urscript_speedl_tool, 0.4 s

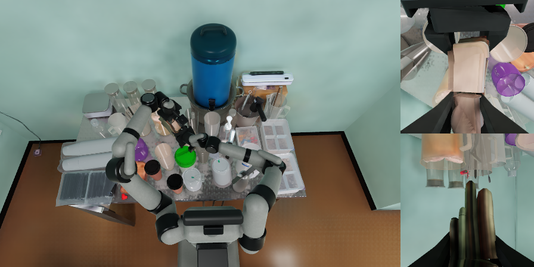R -149 1005 581, -68 38 62, -68 0 -74, 35. L -160 921 595, 0 100 0, -70 0 -71, 25. Camera 1353, -2 87 49, 100 2 0

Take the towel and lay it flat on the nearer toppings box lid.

speedl(in_tool([-0.001, -0.003, 0.000, 0.01, 0.00, -0.01]), a=5) # right
rq_move(168) # right
speedl(in_tool([0.000, -0.001, -0.001, 0.00, 0.00, 0.00]), a=5) # left
rq_move(127) # left
